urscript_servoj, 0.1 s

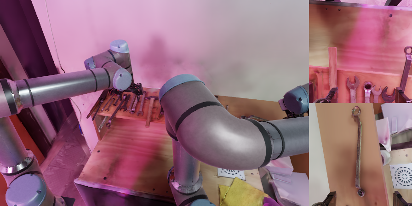R joints 24 -96 104 -113 -62 -139, 443 -662 494, 53 0 -85, -83 21 -52, 88. L joints 49 -85 96 -106 -88 -42, 506 57 420, 10 -4 -99, -4 100 -5, 88. Camera -237 -186 1029, 76 12 -63, 15 -99 0
servoj([0.4223, -1.6696, 1.8092, -1.9667, -1.0747, -2.4299]) # right
rq_move(0) # right
servoj([0.8559, -1.4809, 1.6720, -1.8532, -1.5404, -0.7412]) # left
rq_move(0) # left

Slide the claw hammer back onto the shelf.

servoj([0.7487, -1.2960, 1.5992, -1.8731, -1.5745, -0.8585]) # left
